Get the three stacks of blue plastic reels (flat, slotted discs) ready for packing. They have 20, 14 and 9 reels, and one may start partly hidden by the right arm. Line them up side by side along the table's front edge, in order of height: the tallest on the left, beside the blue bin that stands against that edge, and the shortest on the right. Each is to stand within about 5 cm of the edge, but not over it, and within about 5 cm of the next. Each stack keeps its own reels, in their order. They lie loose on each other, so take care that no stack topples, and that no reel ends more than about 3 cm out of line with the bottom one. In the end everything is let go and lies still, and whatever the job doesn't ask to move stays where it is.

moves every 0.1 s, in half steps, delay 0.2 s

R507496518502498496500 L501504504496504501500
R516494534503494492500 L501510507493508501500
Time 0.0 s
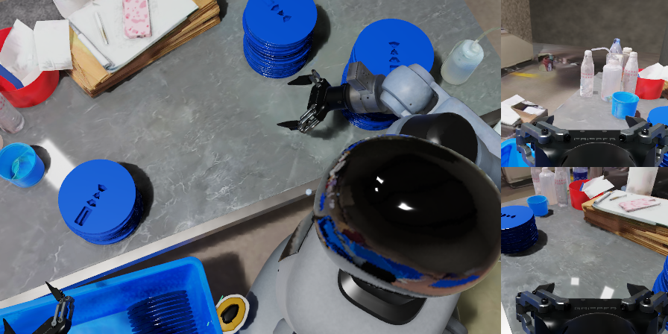C571 R513780385422560516522502598104e637740308 L383782279434525571572496569104e519772199

R523490554501494489500e530474587 L502516512492514499500
R529490565498494488500e533464603 L503520516492518497500
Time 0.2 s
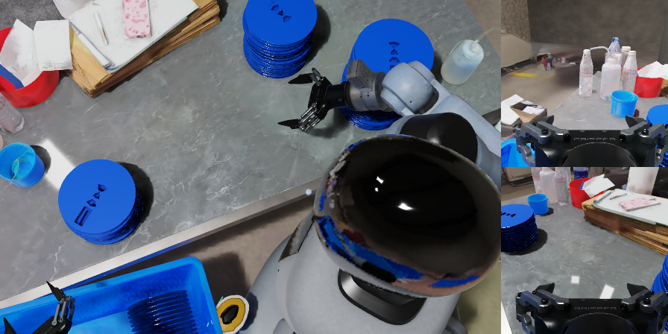C571 R514780388423562515520500598104e638739313 L383783279436527572574498567104e518772198

R533494569500494484500 L501524520489522493500
R533494569499496483500 L503526521489526491500
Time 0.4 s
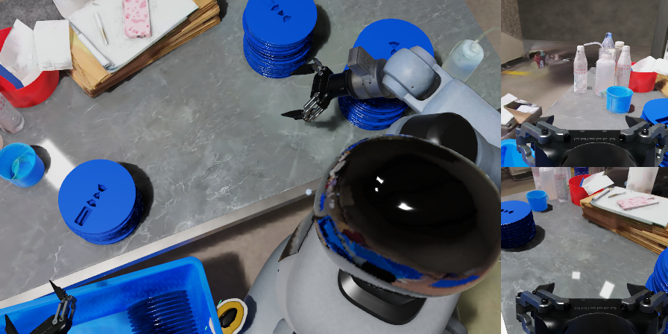C571 R516778393425565513517501599104e641737322 L384784281441529575578499562104e514771196

R529490568498498486500e517452591 L503526521488526492500
R529490570498500486500e522424594 L501532520486526493500
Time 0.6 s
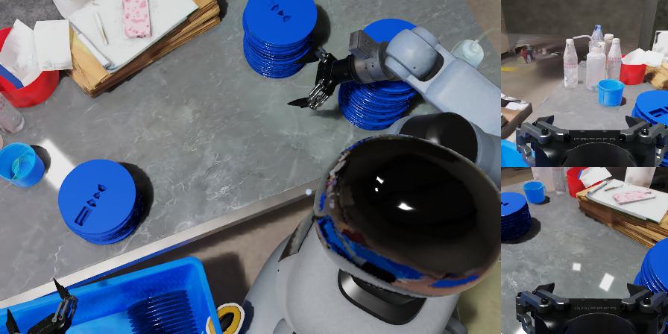C571 R519778400429569511515501599104e643733331 L385787284449534579584499554104e508769193

R536496569499500483500 L504532523488528495500e427470473
R534494568499500483500 L503530521488526495500e426468479
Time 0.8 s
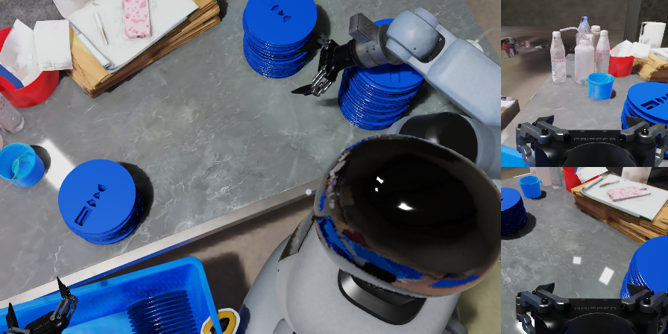C571 R522776406432572510515501599104e644727340 L386790286458539582589499546104e501766190

R534494568497500484500e505408580 L503530521485526495500
R533496569499500483500e497412574 L504528523485528495500
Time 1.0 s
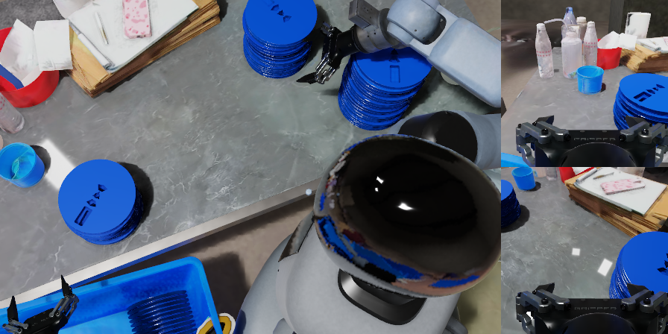C571 R525776412436576509514501599104e646718349 L386793288467543584593499537104e494763188

R534498571499500483500 L503526521485526497500
R533498569498500486500 L503528521485526497500
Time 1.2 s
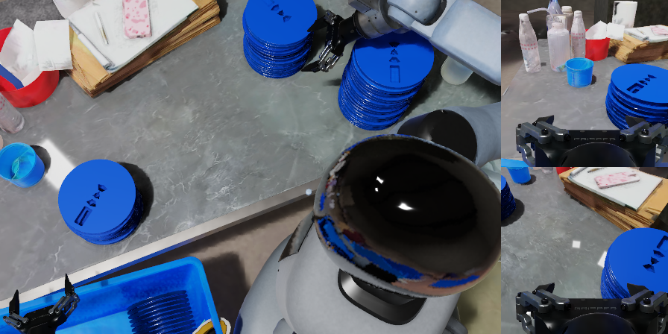C571 R527775419440580508514501599104e645711356 L388796291477548584596499527104e487761188

R534500571500498487500 L507528523485528497500
R534502571500496487500e479436555 L503526521486526499500
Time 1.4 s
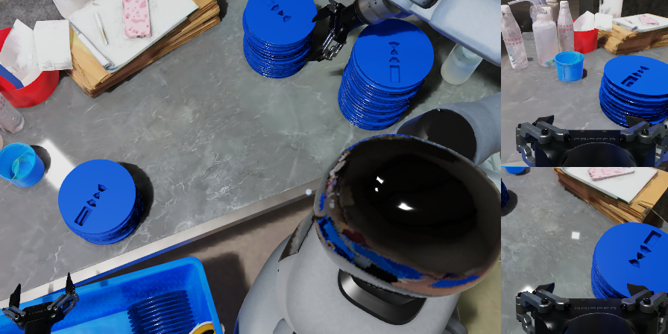C571 R530775425444583506513501599104e644706362 L389799293485553584598499518104e480758189

R531508571499492490500e476434555 L503526521486526499500
R534516571501490492500 L504526520484526500500
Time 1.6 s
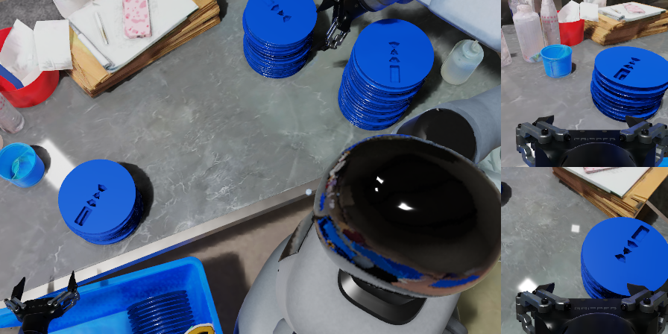C571 R533775431447585505511501599104e642701367 L389801295494557582600499508104e474756191

R536526569500488494500 L503522519483526501500
R530530566502486499500 L504522520484526500500
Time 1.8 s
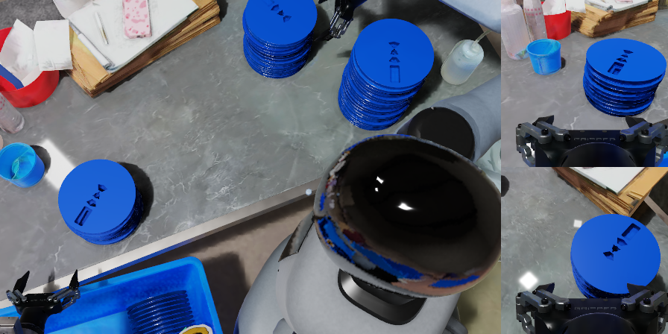C571 R536776438449586503506501600104e639696373 L390804297502562579600499499104e468754194

R529542559500484503500 L504520523486526502500
R530548553498484504500e462488545 L505522522484526503500
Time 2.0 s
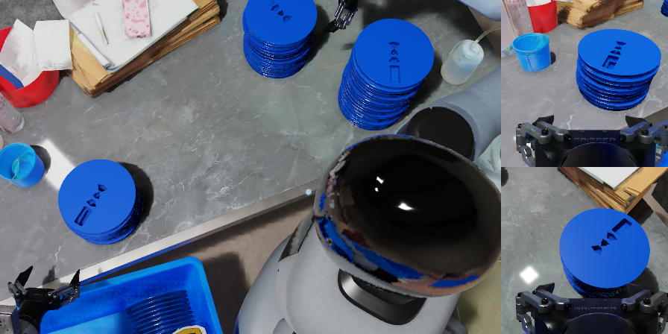C571 R538779444449586500500500600104e636695377 L391807299509566574599499489104e463752197

R527556548498484504500 L505520522485526505500e448468534
R525562542500484506500 L505520522485526505500e448464534
